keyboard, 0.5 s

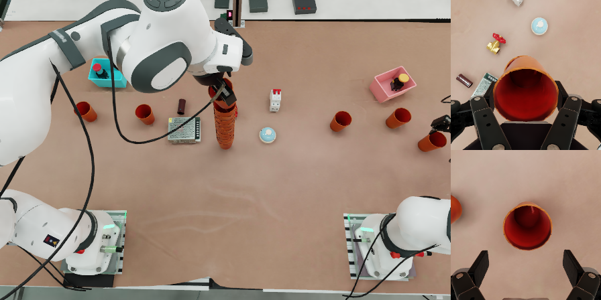R 796 948 362, 0 100 -1, 79 0 -61, 88. L -17 639 385, 22 97 11, 57 -3 -82, 68. Camera 1061, -1 95 32, 100 1 0

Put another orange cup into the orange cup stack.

R> d1 f10 L> s1 x40
